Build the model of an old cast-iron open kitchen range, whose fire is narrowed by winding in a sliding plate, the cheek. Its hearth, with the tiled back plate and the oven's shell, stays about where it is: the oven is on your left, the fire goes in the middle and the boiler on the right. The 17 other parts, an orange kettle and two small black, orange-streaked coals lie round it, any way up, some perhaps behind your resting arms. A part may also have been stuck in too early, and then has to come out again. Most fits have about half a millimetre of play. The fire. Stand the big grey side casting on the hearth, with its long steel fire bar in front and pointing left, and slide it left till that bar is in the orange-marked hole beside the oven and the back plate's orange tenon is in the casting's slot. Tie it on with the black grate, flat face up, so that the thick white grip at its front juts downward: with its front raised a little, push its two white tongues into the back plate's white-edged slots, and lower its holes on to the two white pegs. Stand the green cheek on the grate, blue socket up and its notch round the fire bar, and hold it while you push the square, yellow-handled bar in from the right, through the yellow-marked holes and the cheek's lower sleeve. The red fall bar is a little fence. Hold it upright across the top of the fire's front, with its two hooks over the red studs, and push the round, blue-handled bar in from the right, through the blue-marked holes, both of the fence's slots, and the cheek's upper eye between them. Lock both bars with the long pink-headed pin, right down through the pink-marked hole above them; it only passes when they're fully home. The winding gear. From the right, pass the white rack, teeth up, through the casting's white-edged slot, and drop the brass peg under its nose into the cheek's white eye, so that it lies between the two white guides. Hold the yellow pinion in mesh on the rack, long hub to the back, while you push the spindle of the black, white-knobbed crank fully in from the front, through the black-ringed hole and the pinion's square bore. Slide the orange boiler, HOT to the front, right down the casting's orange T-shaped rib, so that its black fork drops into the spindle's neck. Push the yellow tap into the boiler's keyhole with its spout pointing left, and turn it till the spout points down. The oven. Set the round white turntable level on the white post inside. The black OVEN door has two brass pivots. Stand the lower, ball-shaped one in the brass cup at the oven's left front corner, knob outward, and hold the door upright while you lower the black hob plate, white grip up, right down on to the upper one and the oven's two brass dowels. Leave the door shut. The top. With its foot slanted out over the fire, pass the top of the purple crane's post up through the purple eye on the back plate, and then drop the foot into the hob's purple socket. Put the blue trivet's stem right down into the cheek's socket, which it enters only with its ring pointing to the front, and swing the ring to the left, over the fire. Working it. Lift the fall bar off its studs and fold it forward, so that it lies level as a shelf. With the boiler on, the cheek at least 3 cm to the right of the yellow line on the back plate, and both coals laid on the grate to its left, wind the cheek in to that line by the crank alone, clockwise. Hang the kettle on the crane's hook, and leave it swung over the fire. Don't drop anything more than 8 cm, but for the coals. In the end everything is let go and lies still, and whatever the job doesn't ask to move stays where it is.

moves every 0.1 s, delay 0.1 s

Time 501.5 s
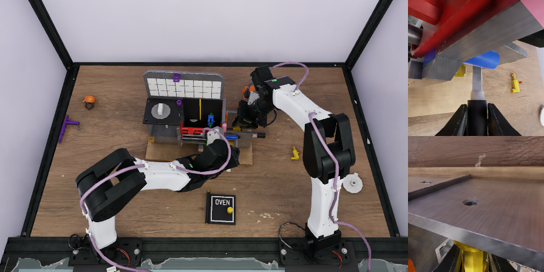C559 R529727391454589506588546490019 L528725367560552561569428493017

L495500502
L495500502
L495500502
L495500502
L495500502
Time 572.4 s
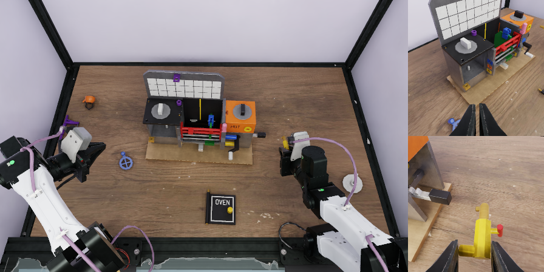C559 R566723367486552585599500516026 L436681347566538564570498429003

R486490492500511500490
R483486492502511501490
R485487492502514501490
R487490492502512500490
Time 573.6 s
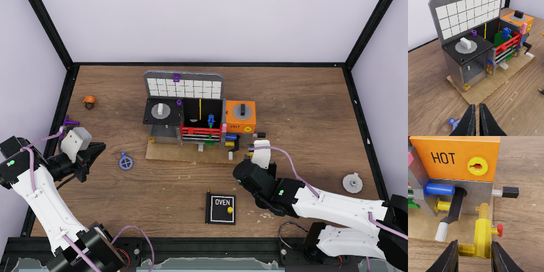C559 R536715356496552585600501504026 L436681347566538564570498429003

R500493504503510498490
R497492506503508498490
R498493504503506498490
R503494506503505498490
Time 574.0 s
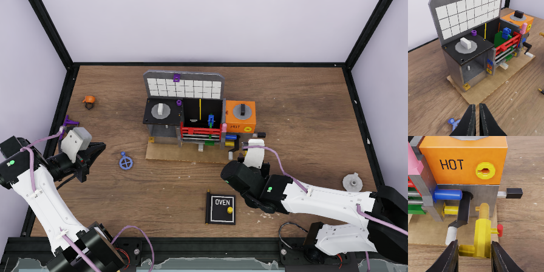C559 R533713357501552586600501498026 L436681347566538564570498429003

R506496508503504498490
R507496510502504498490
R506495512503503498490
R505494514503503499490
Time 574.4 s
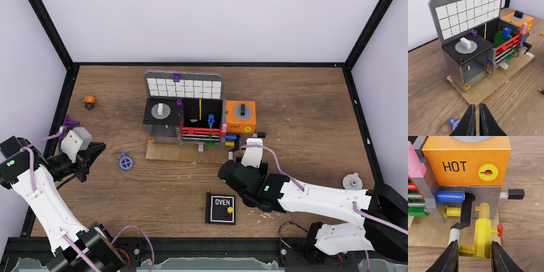C559 R532713358502551586600501497026 L436681347566538564570498429003

R504496513503502498490
R504497511502502498490
R503497508
R503497507
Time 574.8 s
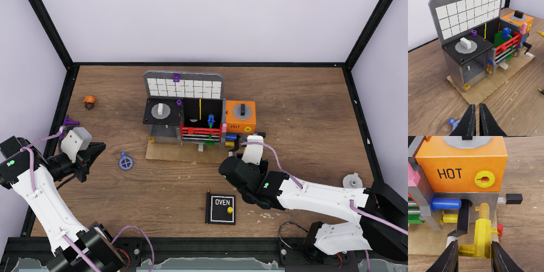C559 R533713360503551586600501495026 L436681347566538564570498429003

R503496506
R503496505
R503496505
R502497505
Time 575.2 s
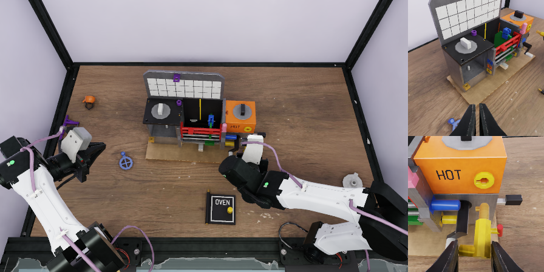C559 R533713361504550586600501495026 L436681347566538564570498429003

R502497504
R503497505
R503496504
R503496504
R503496504
R503496504
R503496504
R503497504
R502498503
R501499502
hold
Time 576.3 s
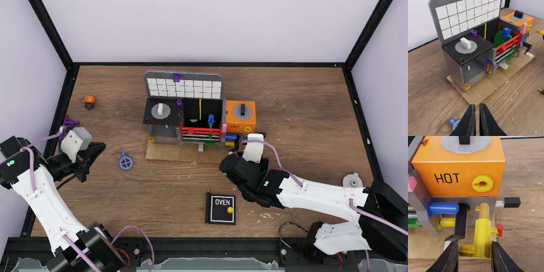C559 R533713361504550586600500495026 L436681347566538564570498429003

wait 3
R501499504500499502490
R502499507499499504490
R502499508498498506490
R499500507497496508490
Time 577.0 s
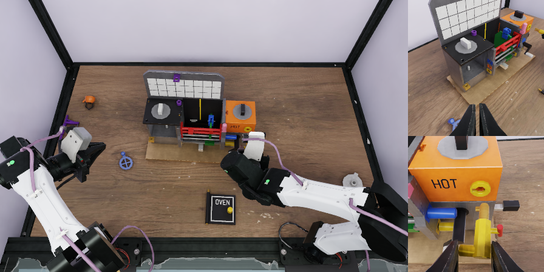C559 R534712363505550587600501494026 L436681347566538564570498429003

R497500503498495506490
R497500502498494507490
R497502502497494507490
R499504501497495506490
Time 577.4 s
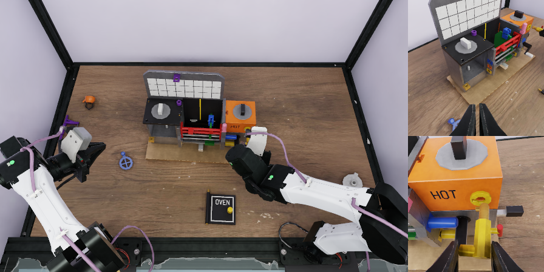C559 R534711366501551586600507495026 L436681347566538564570498429003

R499506501497495506490
R499507500496494506490
R499507499497495505490
R499507497497496504490
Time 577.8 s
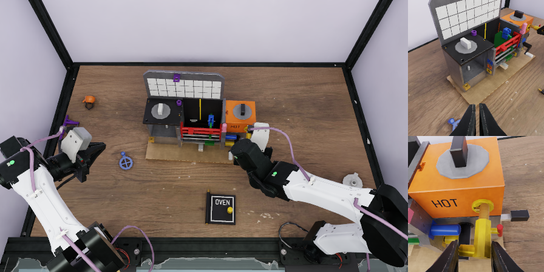C559 R534711368496552585599512497026 L436681347566538564570498429003

R499507496498497502490
R499506496499497502490
R500506496499498502490
R500506496499498502490
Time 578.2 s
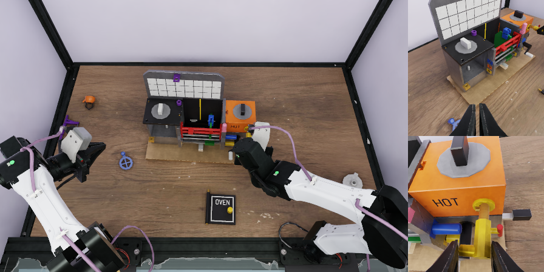C559 R534711368494553585599513498026 L436681347566538564570498429003

R500506496
R500506496
R500506496
R500506496
R501505496
R501503497
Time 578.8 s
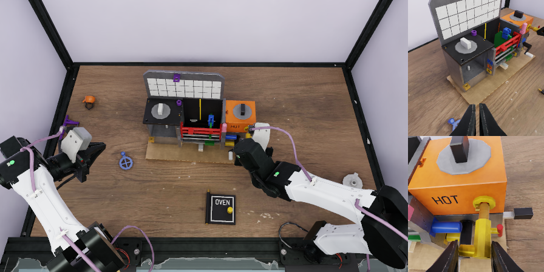C559 R534712368493553584599514499026 L436681347566538564570498429003

hold
hold
hold
R501501499
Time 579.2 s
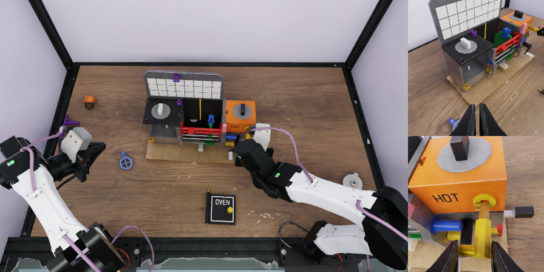C559 R534712368492553584599515500026 L436681347566538564570498429003

R501501499
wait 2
R499499501
R498497503501500500490
R497494504
R496492506501499501490
R494490508502499502490
R493488509502499503490
R491486509503499503490
R491487511503499503490
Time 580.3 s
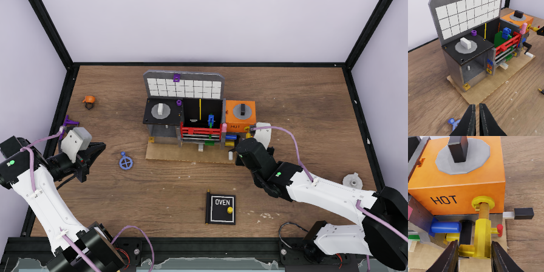C559 R534712369491553584599516500026 L436681347566538564570498429003

R491486512503500503490
R492487514502500503490
R492486516502500502490
R492486516503500502490
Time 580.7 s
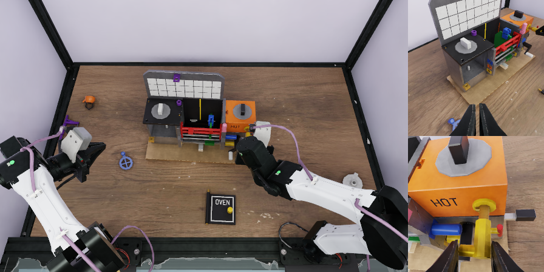C559 R534712370491554584599516500026 L436681347566538564570498429003

R493486516503499502490
R493486515503499502490
R493486515503499502490
R494488513502500501490
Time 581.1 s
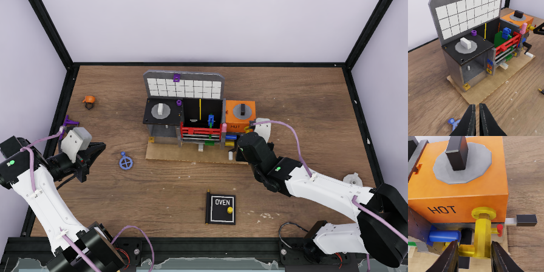C559 R534712372491555583599516501026 L436681347566538564570498429003

R495491511
R497494508501500501490
R498496507501501500490
R499498506500501499490
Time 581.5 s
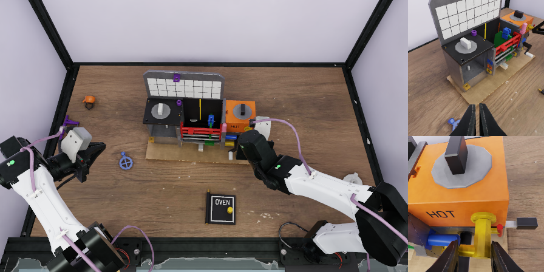C559 R534712373490555583599516501026 L436681347566538564570498429003

R500500505
R500500505
R500500504
R500500504
R500500504
R500500504
R500500504
R500500504
R500500504
R500500500500500500490
hold
hold
hold
hold
R500500500500501499490
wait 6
R497499500500500490490
R495497499499499481490
R496498499499499468490
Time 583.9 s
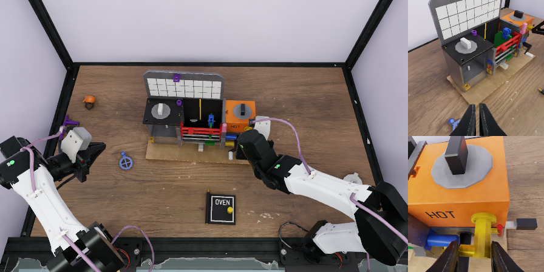C559 R534712373492556583599512501026 L436681347566538564570498429003

R497498500499499460490
R498498500499499453490
R498498500498499449490
R498497500498498447490
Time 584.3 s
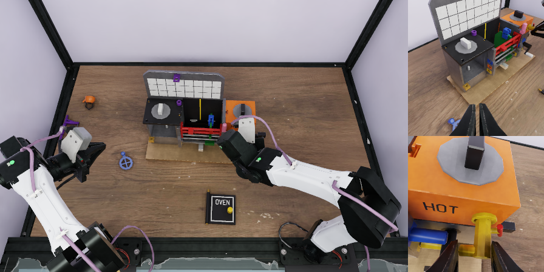C559 R534713373516556581596472500026 L436681347566538564570498429003

R498497500498498447490
R498496500499498450490
R497496500500499453490
R497495500500499458490
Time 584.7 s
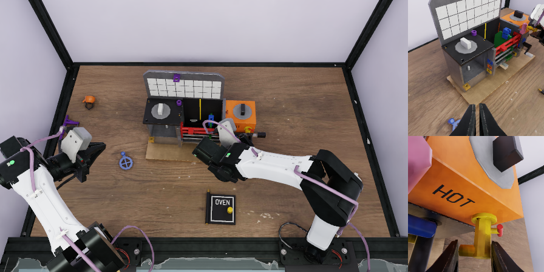C559 R534713373543541580566425503026 L436681347566538564570498429003

R497495500500499462490
R496495500501498468490
R495495500501498473490
R494495500502498480490
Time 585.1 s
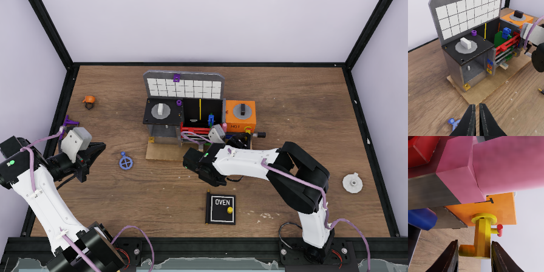C559 R535714373556523580529405507026 L436681347566538564570498429003

R494495500503498484490
R494495500504498492490
R493495500504498497490
R493495500504498500490
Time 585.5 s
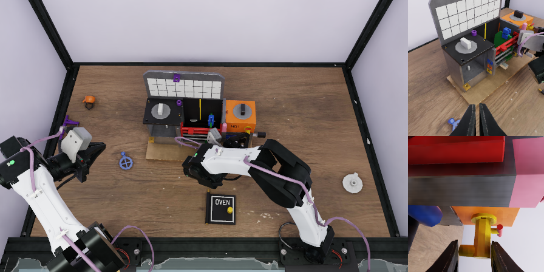C559 R535714373559514579512401508026 L436681347566538564570498429003

R493495500504498501490
R493495501504498501490
R493495501504498501490
R493496501503497500490
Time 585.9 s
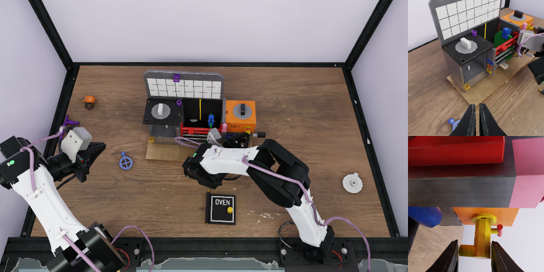C559 R535714373560514579512401508026 L436681347566538564570498429003

R493495501503497500490
R493499497501498501490
R494501493498499502490
R494501493
R494501493
R494501493499499502528
R494501493499499502528
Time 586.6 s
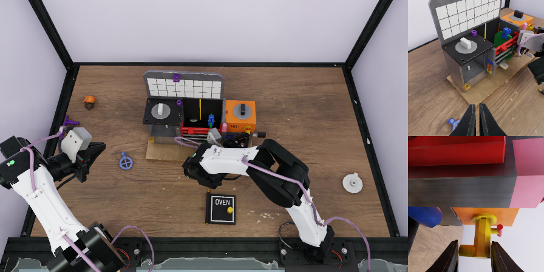C559 R535714373560514579512401508026 L436681347566538564570498429003

R494501493499499502526
R495500494
R497499495
R497499495
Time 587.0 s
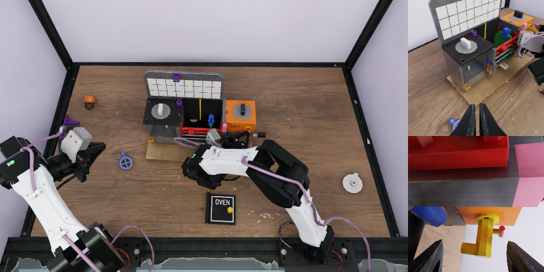C559 R534714373559515579514401508052 L436681347566538564570498429003

R497499495
R499498491501498502500
R501498487503497503500
R502499482504497506500
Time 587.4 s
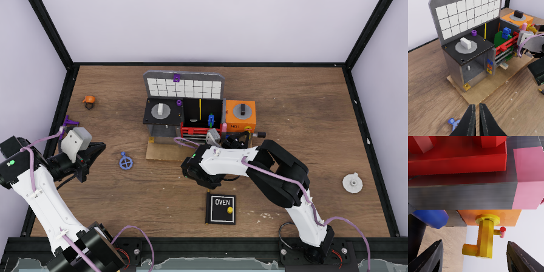C559 R534715373559515579516401507052 L436681347566538564570498429003

R503498477505497509500
R501494471506497521500
R500494465506498530500
R499491465504499538500
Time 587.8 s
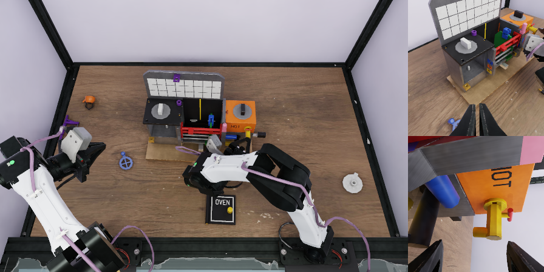C559 R534716368555516582524403503052 L436681347566538564570498429003

R497489469504500542500
R499490473502501542491
R500490474500502542491
R518496471494508536493
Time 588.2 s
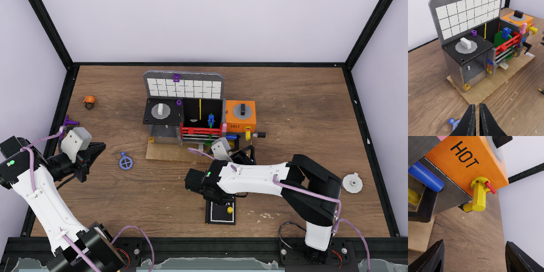C559 R534712360545532584559419499047 L436681347566538564570498429003

R537501467488513530500
R560509461480520521500
R575514455474524514500
R585517451469527509500
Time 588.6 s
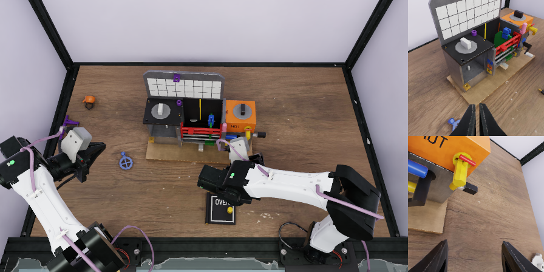C559 R541710353539552576582443496044 L436681347566538564570498429003

R588518447467527506500
R585518445466526507500
R581518445467525509500
R568518454471520511500
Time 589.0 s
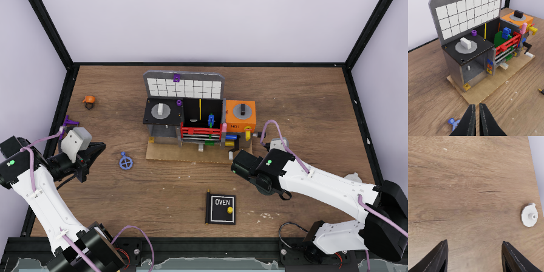C559 R566713344548574547587453484044 L436681347566538564570498429003

R555518462475514513500
R542518473481508513500
R535518480485504514500
R530516489489501514500
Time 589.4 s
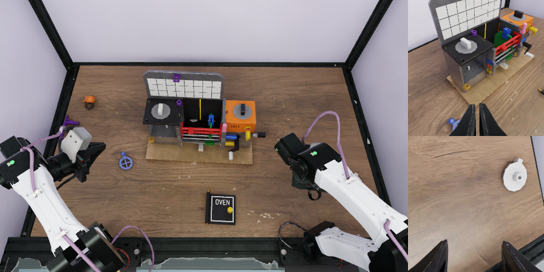C559 R586716336545586523587462470044 L436681347566538564570498429003

R527514496493500515500
R526510504497499515500
R526507511500498515500
R529507514502498516500
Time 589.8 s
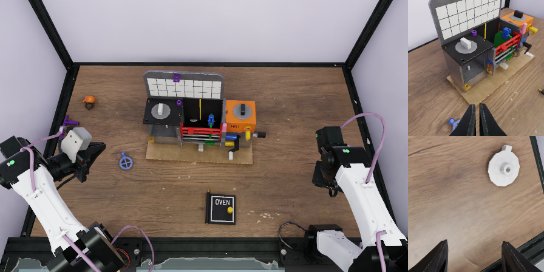C559 R599718336536592515588472461044 L436681347566538564570498429003

R532507516503498517500
R539505520506500518500
R544504524508501519500
R534514522509499517500
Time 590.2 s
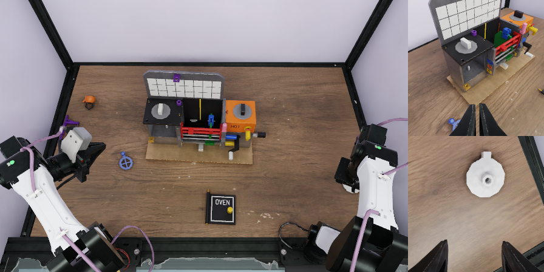C559 R613721338524596512586485451044 L436681347566538564570498429003

R521525518508497514500
R504528516507494509500
R495528514505494507500
R494520508503496504500
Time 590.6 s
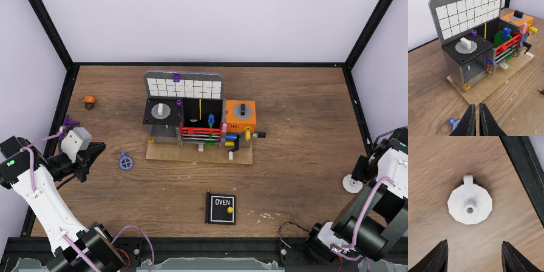C559 R624728342514598516586496449044 L436681347566538564570498429003

R498512505503497502500
R498506503502498501500
R495505500501498502500
R491506498500499504500
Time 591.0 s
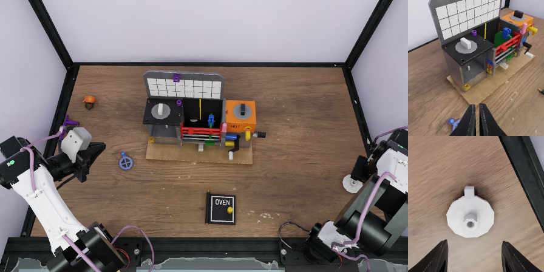C559 R626730344515597519587496450044 L436681347566538564570498429003

R490507497500499504500
R489507496499499505500
R489507496499499505500
R489507496499499505500
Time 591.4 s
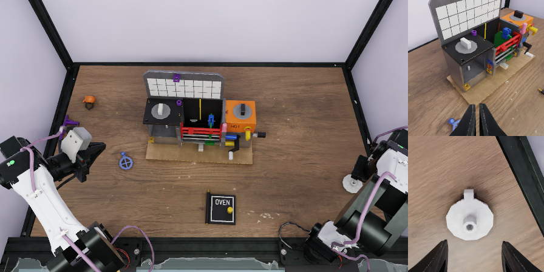C559 R626730345516597520587496450044 L436681347566538564570498429003

R489506496499499505500
R489506496499499505500
R489506496499499505500
R489506496499499505500
R489506496499499505500
R490506496499499504500
R491505496499499504500
R493503497
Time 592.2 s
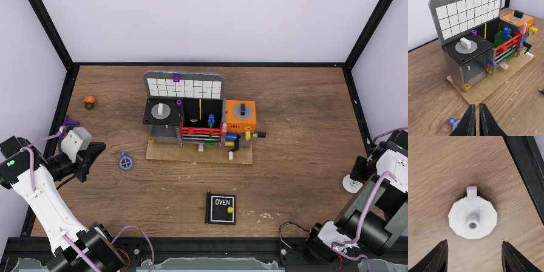C559 R625731344514597519587498451044 L436681347566538564570498429003

R495501498
R496501497
R496501497
R496501497
R496501497
R496501497
R496501497
R497501497
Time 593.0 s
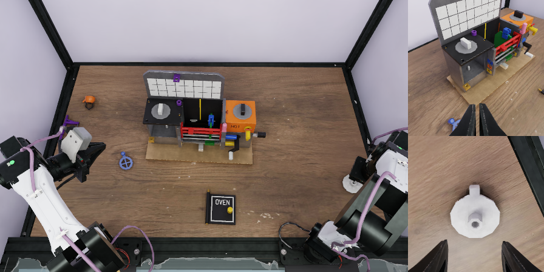C559 R624732344513597519587499451044 L436681347566538564570498429003

R497501498
hold
hold
hold
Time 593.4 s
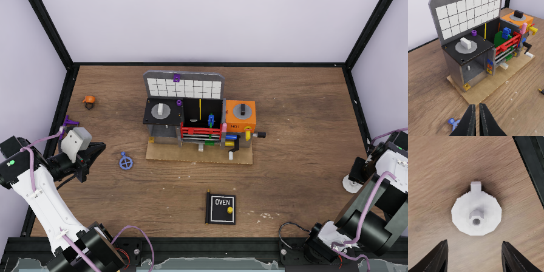C559 R623732344511598519587499451044 L436681347566538564570498429003

hold
R500504501
R501509502
R503515504500499501500
R505518507
R507517509
R508512509503499498500
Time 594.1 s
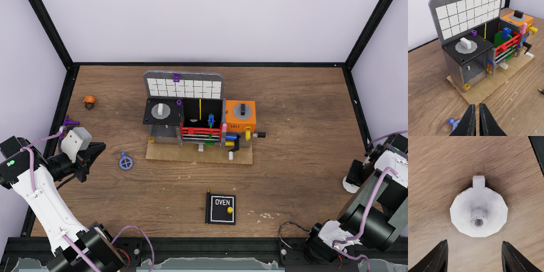C559 R622737343508598516588500452044 L436681347566538564570498429003

R508509509503499498500
R508507509503499497500
R507508508503499498500
R506508507502500498500
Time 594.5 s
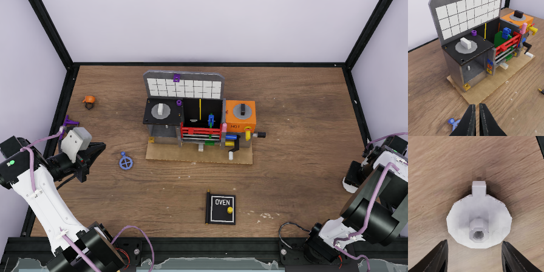C559 R623740344508598517588501452044 L436681347566538564570498429003

R506508507502500498500
R507508508502500498500
R506506507502500498500
R506503506502500498500
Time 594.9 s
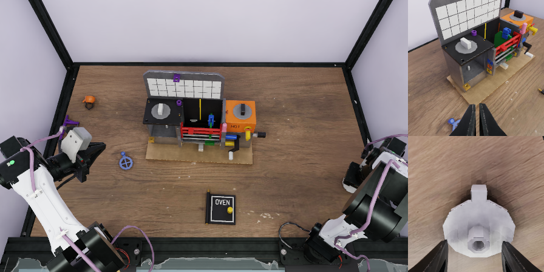C559 R624743345508598517588501453044 L436681347566538564570498429003

R505500505502500498500
R504500505
R504500504
R504500504
R504500504
R504500504
R504500504
R504500504
R504500504
R503500504
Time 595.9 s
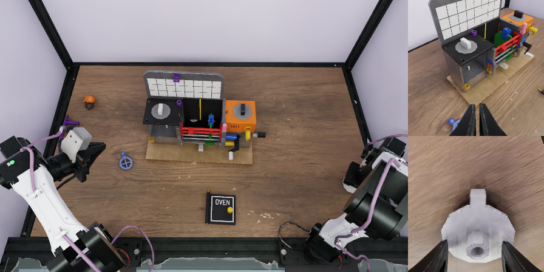C559 R624743345509598517588501453044 L436681347566538564570498429003

R502500503
R502500501
hold
hold
